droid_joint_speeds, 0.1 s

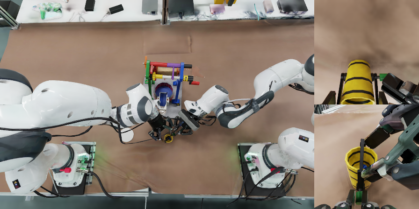R joints 150 -81 -122 -143 -75 161 -46, 127 -53 34, -49 60 -63, 75 66 4, 11. L joints -64 19 -3 -133 -77 139 -41, 103 -5 66, -50 -42 -76, 65 -76 -1, 56. Camera -10 28 930, 33 2 -94, 0 -100 -3

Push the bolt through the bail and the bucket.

[0.00, 0.00, 0.00, 0.00, 0.01, 0.00, -0.01, 1.00, 0.00, 0.00, 0.00, 0.00, 0.00, 0.00, 0.00, 0.81]
